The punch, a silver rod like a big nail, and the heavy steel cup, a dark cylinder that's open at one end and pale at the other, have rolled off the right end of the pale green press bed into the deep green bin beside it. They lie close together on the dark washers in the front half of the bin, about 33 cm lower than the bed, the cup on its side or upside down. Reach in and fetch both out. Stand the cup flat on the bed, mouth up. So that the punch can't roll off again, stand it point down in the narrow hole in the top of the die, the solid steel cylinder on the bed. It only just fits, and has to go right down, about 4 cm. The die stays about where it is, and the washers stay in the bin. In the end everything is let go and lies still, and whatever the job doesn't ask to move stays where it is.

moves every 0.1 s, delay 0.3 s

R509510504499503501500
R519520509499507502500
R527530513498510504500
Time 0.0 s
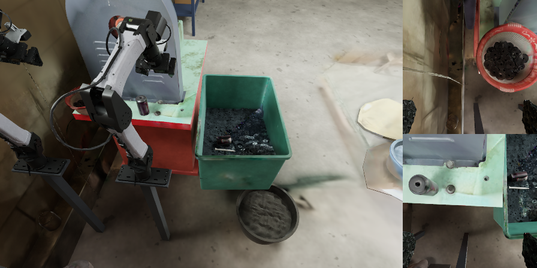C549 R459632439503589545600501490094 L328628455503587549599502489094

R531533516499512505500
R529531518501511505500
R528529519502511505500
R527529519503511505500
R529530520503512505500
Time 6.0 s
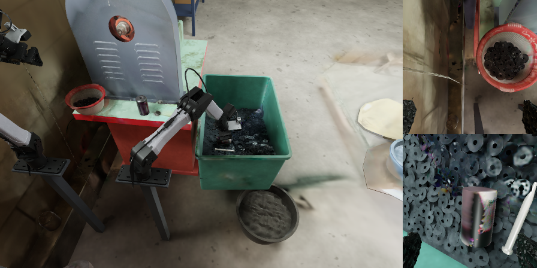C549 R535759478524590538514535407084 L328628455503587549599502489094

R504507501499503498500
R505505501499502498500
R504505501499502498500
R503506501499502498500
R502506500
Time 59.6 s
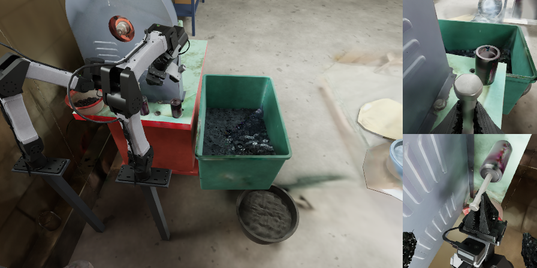C549 R447639453449575542486541410093 L428666463594532515515502401012

L500503500
hold
hold
hold
L500501500500500500538
L500501500500500500539
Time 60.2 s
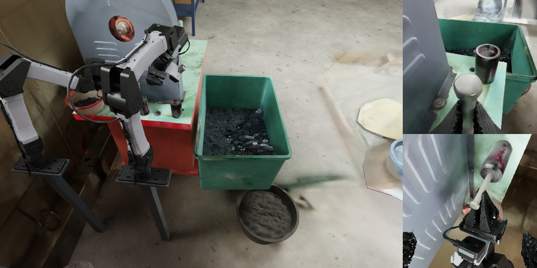C549 R447639453449575542486541410093 L428666463593532515515501401012

L500501500500500500528
L499503499
L499503499
L499503499
L500502500
L491496498499500503500
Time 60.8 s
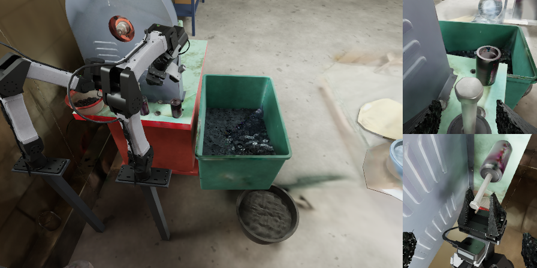C549 R447639453449575542486541410093 L429666463594531515515502401049

L482490497498500506500
L469481494498500511500
L458466492499500514500
L456456491500501514500
L457455490500502514500
L469473488498502511500
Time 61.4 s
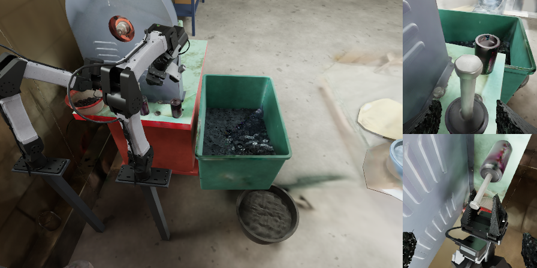C549 R447639453449575542486541410093 L423667462591539514516499401049

L480489486496502508500
L490497487496502505500
L494492491499502503500
L496488494
L497486496
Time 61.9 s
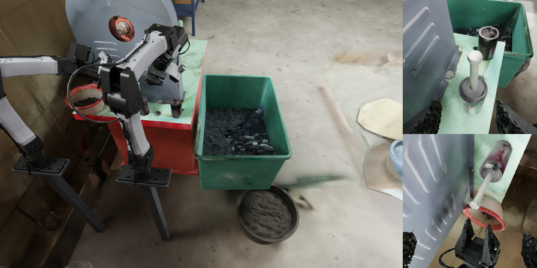C549 R447639453449575542486541410093 L412657461585550515516502401049

L498484498
L499485499
L499490500
L499497500
hold
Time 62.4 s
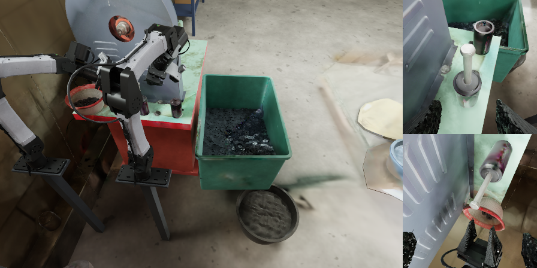C549 R447639453449575542486541410093 L411656460584552513515501401049

hold
hold
hold
hold
hold
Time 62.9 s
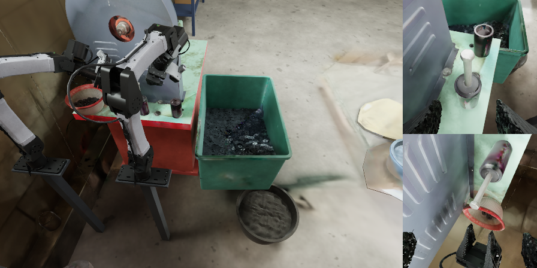C549 R447639453449575542486541410093 L411654460584552514515502401049

hold
hold
hold
hold
hold
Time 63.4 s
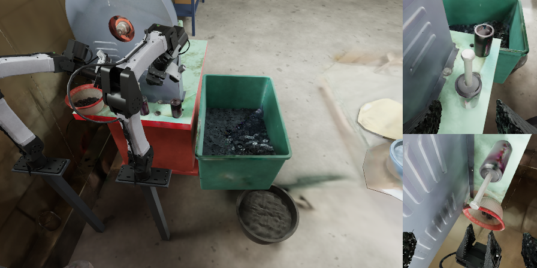C549 R447639453449575542486541410093 L411654460584552514515502401049

hold
hold
hold
hold
hold
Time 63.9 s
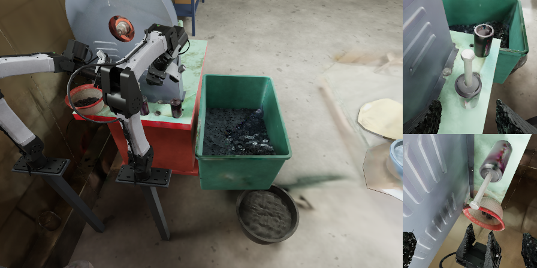C549 R447639453449575542486541410093 L411654460585552514515502401049

done
